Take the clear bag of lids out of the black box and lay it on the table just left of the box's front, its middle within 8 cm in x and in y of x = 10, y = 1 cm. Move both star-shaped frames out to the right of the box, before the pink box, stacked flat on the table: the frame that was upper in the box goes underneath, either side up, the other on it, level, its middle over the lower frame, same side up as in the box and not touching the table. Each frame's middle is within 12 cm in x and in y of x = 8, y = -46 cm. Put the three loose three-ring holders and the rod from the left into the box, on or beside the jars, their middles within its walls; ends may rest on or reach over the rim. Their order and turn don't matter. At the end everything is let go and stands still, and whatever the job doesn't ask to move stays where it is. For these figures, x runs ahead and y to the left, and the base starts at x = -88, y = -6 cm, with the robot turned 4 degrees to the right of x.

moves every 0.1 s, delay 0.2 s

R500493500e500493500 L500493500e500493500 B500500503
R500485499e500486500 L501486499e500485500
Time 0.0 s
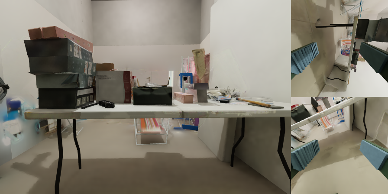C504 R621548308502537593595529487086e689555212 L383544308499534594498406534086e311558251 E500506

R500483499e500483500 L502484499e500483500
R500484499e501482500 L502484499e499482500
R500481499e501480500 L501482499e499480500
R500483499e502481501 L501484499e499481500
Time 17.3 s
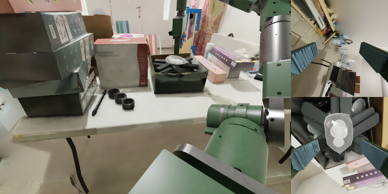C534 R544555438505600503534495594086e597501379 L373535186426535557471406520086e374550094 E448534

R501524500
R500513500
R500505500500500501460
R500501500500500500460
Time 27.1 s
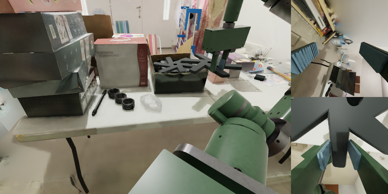C534 R578558379502600501595498530034e642523347 L373535186426535557471406520086e374550094 E449534

R544522472500497502490e526541457
R543532482500497502490e524543453
R541541492499498501490
R536547500499498502490
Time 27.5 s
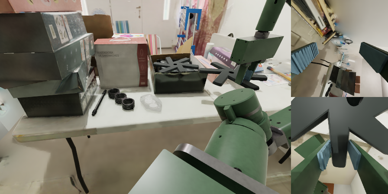C534 R598567366501600500593499536034e653540330 L373535186426535557471406520086e374550095 E449534

R529549506e508540466
R525549510501499501490e506514453
R515538505
R505527500
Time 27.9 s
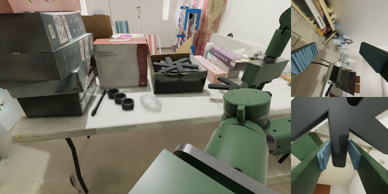C534 R610586367499600499592501540034e657556319 L373535186426535557471406520086e374550094 E449534

R500517500e500488482
R500510499e500481483
R501504499499501500520
R501501500499501500520
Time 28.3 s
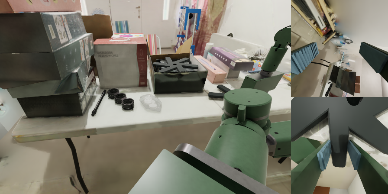C534 R612597368499600500592500539034e658556309 L373535186426535557471406520086e374550094 E449534

R500500500500500500515
hold
hold
hold
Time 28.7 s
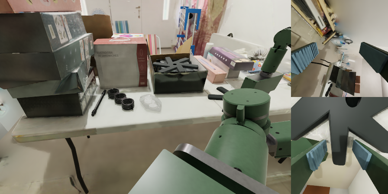C534 R613597368500600500592500539054e657551308 L373535186426535557471406520086e374550095 E449534

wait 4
R498487501
R497475503
R483468514500502499500e493448512
R469464523501504499500e488434525
R463464527500505498500
R460465530500505499500
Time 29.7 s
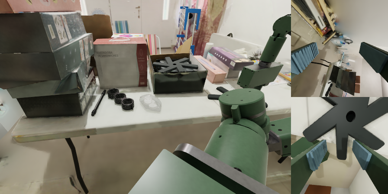C534 R606585374500600501593500536054e654537315 L373535186426535557471406520086e374550094 E449534

R460468531500506499500
R459469531501507499500
R457472533500507498500
R456474534500508498500
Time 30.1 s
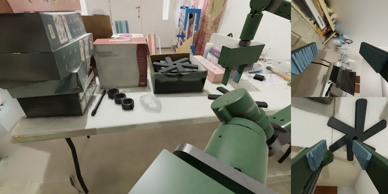C534 R590571385501600502596498527054e646519330 L373535186426535557471406520086e374550094 E448534

R456478536501508499500
R456482537501507498500e456467537
R455487538500507498500e453472537
R454491540500506499500
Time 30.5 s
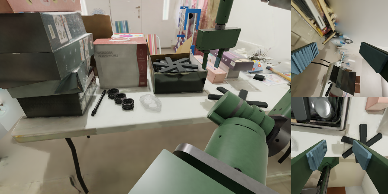C534 R571561401503600503599497516054e630501346 L373535186426535557471406520086e374550094 E448534

R458497537500505499500
R462502534500504498500
R477512520
R492520507
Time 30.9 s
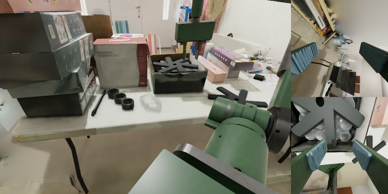C534 R553557417504600503600495507054e611492360 L373535186426535557471406520086e374550094 E448534

R498512502
R500503501
hold
hold
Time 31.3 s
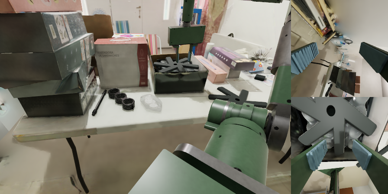C534 R548562421505600503600495506054e605491364 L373535186426535557471406520086e374550094 E448534

hold
R500511500
R499523501
R500526501
R500525501500501500500
R500517500
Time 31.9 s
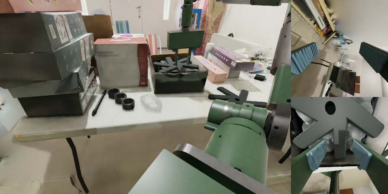C534 R548569422505600504600495506054e606493366 L373535186426535557471406520086e374550094 E448534

R500510499
R500505500500500500460
R500501500500500500460
R500500500500500500462
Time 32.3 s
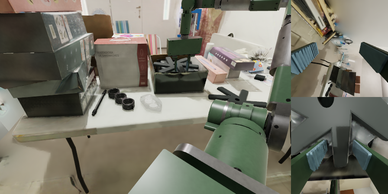C534 R548574422505600504600495505046e607495367 L373535186426535557471406520086e374550094 E448534

R501500500500500500467
R500500500500500500467
R500500500500500500467
R501488500
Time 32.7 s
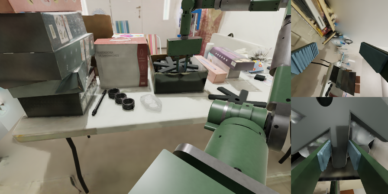C534 R548575422505600504600495505034e607494367 L373535186426535557471406520086e374550094 E448534

R500476500
R500474500
R500475500
R500485500
R500496500
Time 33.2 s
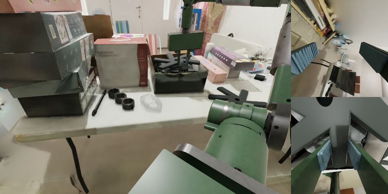C534 R549567422506600503600494505034e606492366 L373535186426535557471406520086e374550094 E448534

hold
hold
R506495490
R512489480
R520483468
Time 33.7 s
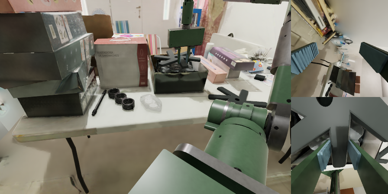C534 R549564421505600504600495505034e606491364 L373535186426535557471406520086e374550094 E448534

R527479458499500501490
R531480454
R533481454500500502490
R536485454e541522466
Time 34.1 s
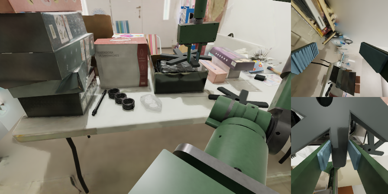C534 R560556404505600502600495506034e620494352 L373535186426535557471406520086e374550094 E448534

R538488454500499502490
R540495456
R543501458
R544511465500500502490
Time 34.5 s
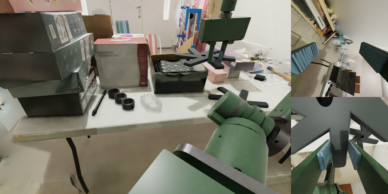C534 R574551386503600502600497506034e634503339 L373535186426535557471406520086e374550094 E448534

R545521471
R544531479500500502490e526540457
R543539485500499502490e521537454
R541544491
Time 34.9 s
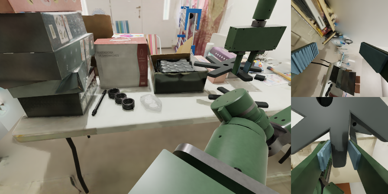C534 R595560370501600500600499507034e649522322 L373535186426535557471406520086e374550094 E449534

R538546496500501502490
R533547500e508530469
R529548503e503518468
R517538501
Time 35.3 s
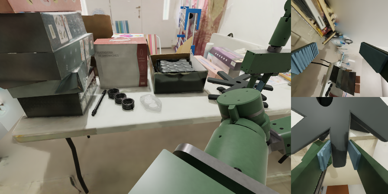C534 R610577368499600500600501508034e655537310 L373535186426535557471406520086e374550094 E449534

R505528500
R500517500e497486489
R500510500e494473487
R501504500499500500521
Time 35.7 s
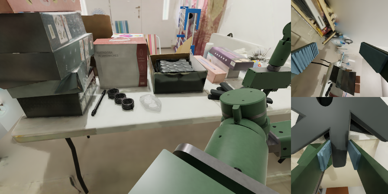C534 R616593369499600500600501507034e656542301 L373535186426535557471406520086e374550094 E449534

R500501500499500500521
R500500500500500500515
hold
hold
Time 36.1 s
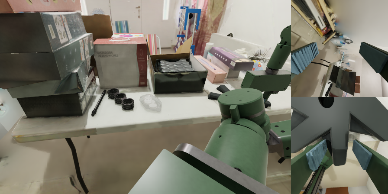C534 R616594368499600500600501507054e655537298 L373535186426535557471406520086e374550094 E449534

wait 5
R498489500
R495479500
R474480504500498499526e492467513
R454485507500496499526e491463527
R445488508500494500511
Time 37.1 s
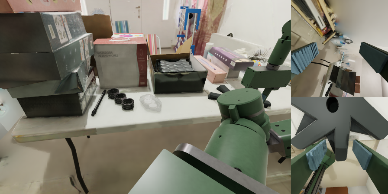C534 R613589369499600500600501508062e654533301 L373535186426535557472406520086e374550094 E448534

R441489508500493500500
R439491508499492500500
R439491508499491500500
R439492508500490500500
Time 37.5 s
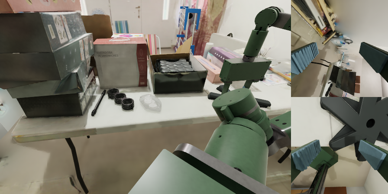C534 R590583373499600500599501516080e648519317 L373535186426535557471406520086e374550094 E448534

R440494507499490499500
R439494508500490499500
R439495508500490499500e455471551
R439496507499490499500e450473546
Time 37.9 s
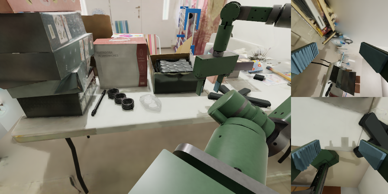C534 R560580377500600501595500532080e633504342 L373535186426535557471406520086e374550094 E448534

R439497507499489500500
R439497507500489500500
R439498507499490499500
R438499507499490499500
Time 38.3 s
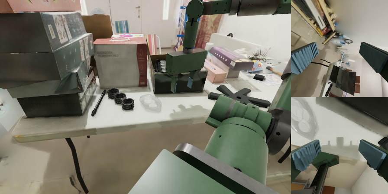C534 R533578381499600500589501546080e611492358 L373535186426535557471406520086e374550094 E448534

R438500507500490499500
R439501507500491499500
R439503507500492499500
R439504507500492499500
